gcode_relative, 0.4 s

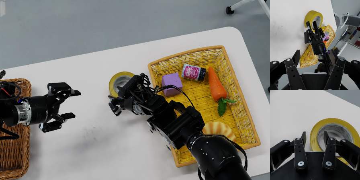R 564 -30 47, 62 44 -65, 60 -80 4, 43. L 475 95 213, 26 -74 -62, 56 -40 72, 72. Camera 66 -1 1107, 42 -8 -90, -19 -98 0

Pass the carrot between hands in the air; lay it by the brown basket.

T1 G91 G1 X-16.6 Y-46.8 Z53.6 A-2.4 B4.2 C-4.6 S44.2
T2 G91 G1 X0.4 Y0.0 Z0.9 A-0.1 B-0.1 C0.1 S71.5
